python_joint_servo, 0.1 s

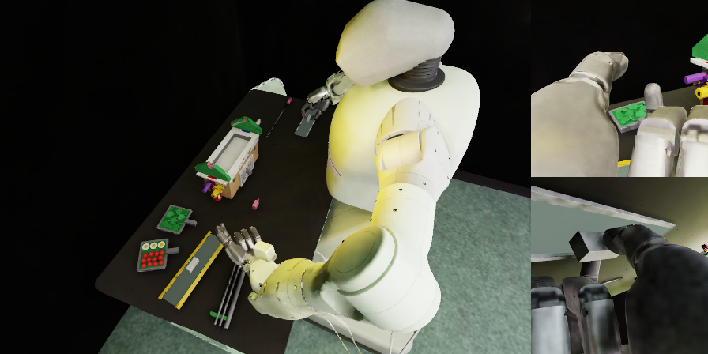R joints 62 -80 -23 77 -75 -30 33, 321 -424 15, 9 57 -82, -99 13 -1, 12, tips -28 -87 195, -25 -103 195, -15 -76 100, 4 -80 92, 22 -87 79. L joints 147 -78 -106 100 80 36 -23, 395 364 191, 82 -37 44, 12 -64 -76, 30, tips -34 85 195, -33 122 194, -12 79 98, 5 80 91, 24 86 80. Camera 148 690 863, 22 -61 -76, -94 -34 0
right.servo_j([1.085, -1.393, -0.400, 1.349, -1.305, -0.516, 0.577])
right.gripper.move(0.012)
right.move_thumb(-0.028, -0.087, 0.195)
right.move_index(-0.025, -0.103, 0.195)
right.move_middle(-0.015, -0.076, 0.100)
right.move_ring(0.004, -0.080, 0.092)
right.move_little(0.022, -0.087, 0.079)
left.servo_j([2.570, -1.368, -1.847, 1.752, 1.404, 0.627, -0.402])
left.gripper.move(0.030)
left.move_thumb(-0.034, 0.085, 0.195)
left.move_index(-0.033, 0.122, 0.194)
left.move_middle(-0.012, 0.079, 0.098)
left.move_ring(0.005, 0.080, 0.091)
left.move_little(0.024, 0.086, 0.080)

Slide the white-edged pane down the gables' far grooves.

right.servo_j([1.092, -1.401, -0.397, 1.359, -1.309, -0.507, 0.571])
right.gripper.move(0.000)
left.gripper.move(0.031)
left.move_index(-0.032, 0.121, 0.194)
